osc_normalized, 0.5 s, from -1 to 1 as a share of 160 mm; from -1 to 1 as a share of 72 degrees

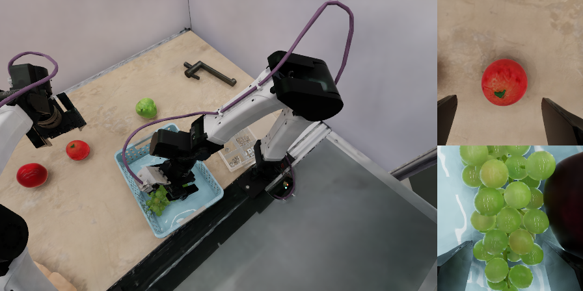R 142 -51 22, 3 60 -80, 100 -5 -1, 67. L 465 106 122, 58 10 -81, 0 -99 -12, 80. Camera -105 -5 689, 36 -32 -88, -66 -75 0

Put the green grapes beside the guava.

[0.000, 0.000, 0.000, -0.003, 0.002, -0.005, 0.84, 0.000, 0.000, 0.000, 0.000, 0.000, 0.000, -0.80]
